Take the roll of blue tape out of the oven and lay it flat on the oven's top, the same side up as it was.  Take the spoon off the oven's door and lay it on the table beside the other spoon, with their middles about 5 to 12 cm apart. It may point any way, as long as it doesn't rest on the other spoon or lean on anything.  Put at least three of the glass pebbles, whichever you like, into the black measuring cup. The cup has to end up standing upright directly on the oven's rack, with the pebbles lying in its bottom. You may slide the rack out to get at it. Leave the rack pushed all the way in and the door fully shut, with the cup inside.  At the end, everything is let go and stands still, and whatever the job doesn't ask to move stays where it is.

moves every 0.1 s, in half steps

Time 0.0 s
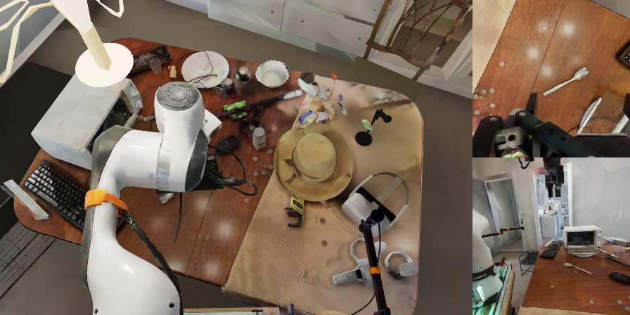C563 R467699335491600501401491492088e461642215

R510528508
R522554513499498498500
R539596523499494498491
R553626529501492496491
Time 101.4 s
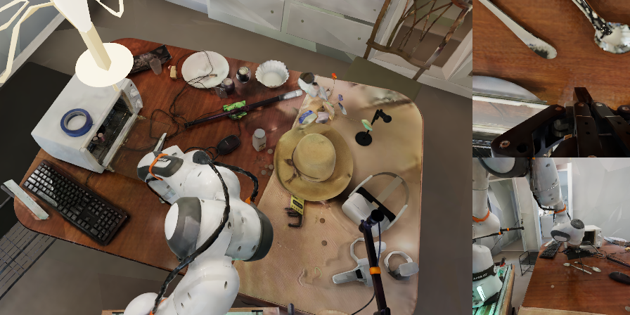C563 R422799375444581517480506402001e490666293

R444536506498536540500
R446546522501524527500
R446552531502516516500
R460544535504510509499
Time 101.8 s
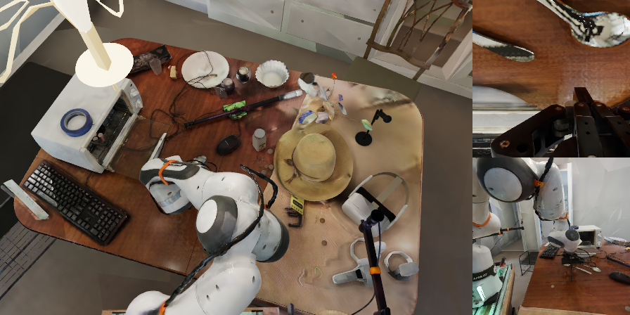C563 R413805373435572522467498406001e502680296

R471536541505508505499
R480528540505506503499
R483524539504506501499
R481522538504504499499
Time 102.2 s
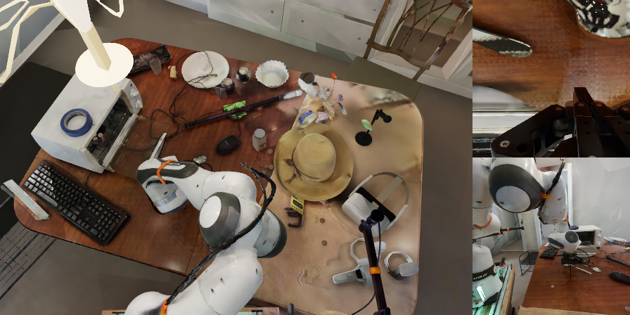C563 R408807375433571523466498406001e502685300

R475524540504504499499
R469522539504504499499
R466522542504506499499
R475504538501508498499
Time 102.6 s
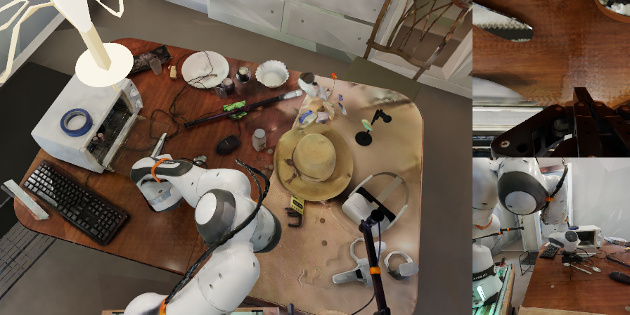C563 R403807377433571523467500406001e499686302

R480484534500508500499
R474440536500508500499
R469400539501506502499
R452368546
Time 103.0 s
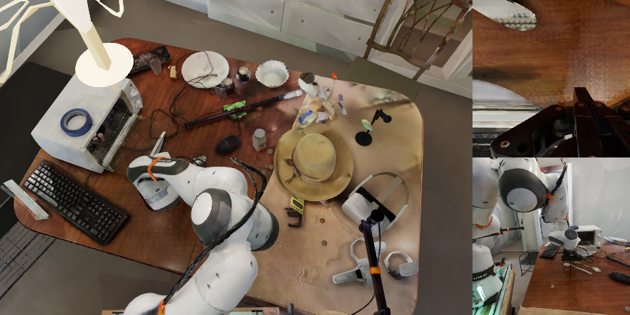C563 R402803379434571525465500406001e497683302

R438348547
R421352547
R413364548
R400386553
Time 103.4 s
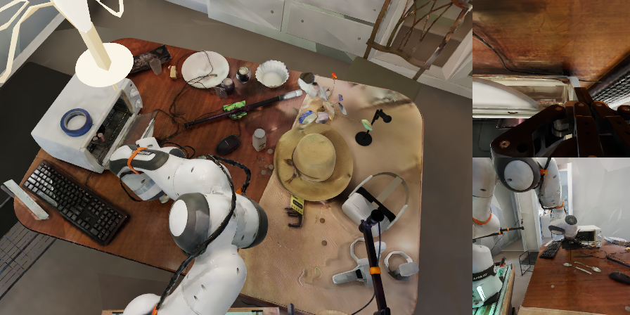C563 R393785383434571525465500406001e488671299

R390400560
R390420560
R398440560
R419460552
